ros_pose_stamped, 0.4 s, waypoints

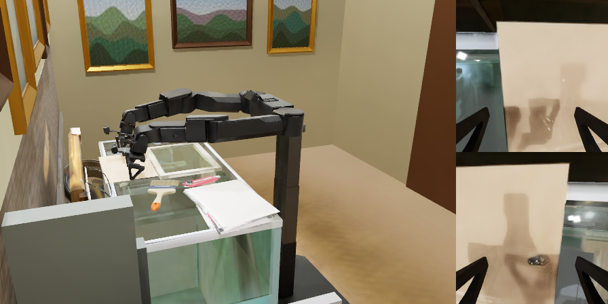R 811 -133 26, 29 18 -94, 6 -98 -17, 99. L 812 128 32, 30 -17 -94, -4 -98 17, 99. Base. Camera 1011 1805 714, -33 -88 -34, -94 35 0
right_pose: {position: {x: 0.8113, y: -0.1335, z: 0.0265}, orientation: {x: -0.985, y: -0.017, z: -0.149, w: 0.088}}
right_gripper: {position: 0.0991}
left_pose: {position: {x: 0.8121, y: 0.1283, z: 0.0319}, orientation: {x: 0.984, y: -0.007, z: 0.155, w: 0.087}}
left_gripper: {position: 0.0990}
base: {forward: 0.0000, left: 0.0000, turn_left: 0.000}

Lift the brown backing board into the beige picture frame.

right_pose: {position: {x: 0.8120, y: -0.1334, z: 0.0218}, orientation: {x: -0.985, y: -0.016, z: -0.150, w: 0.088}}
left_pose: {position: {x: 0.8120, y: 0.1284, z: 0.0229}, orientation: {x: 0.984, y: -0.006, z: 0.154, w: 0.087}}
